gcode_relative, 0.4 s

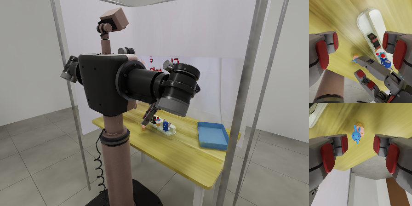R 282 44 80, -33 43 -84, -79 -61 0, 63. L 380 151 140, 3 -23 -97, 69 -70 19, 106. Camera -414 -637 572, 72 61 -34, 64 -76 0

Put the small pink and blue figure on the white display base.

T1 G91 G1 X-34.0 Y-75.6 Z51.3 A-8.8 B-6.0 C-6.5 S85.4
T2 G91 G1 X-46.3 Y-34.2 Z-0.9 A1.0 B-7.3 C-37.6 S105.7
